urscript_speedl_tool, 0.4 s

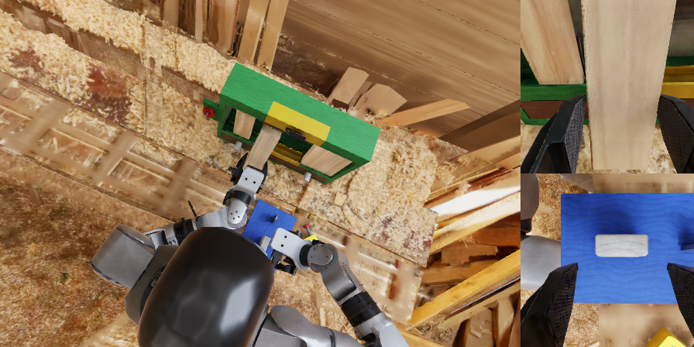R 164 771 -4, -50 85 15, 42 8 90, 63. L 116 754 219, 35 24 91, 93 3 -37, 47. Camera 857, 16 96 23, 99 -16 0

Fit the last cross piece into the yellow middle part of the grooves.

speedl(in_tool([0.000, 0.000, 0.000, 0.00, 0.00, 0.00]), a=5) # right
rq_move(56) # right
speedl(in_tool([0.001, 0.000, 0.000, 0.01, 0.00, 0.00]), a=5) # left
rq_move(249) # left
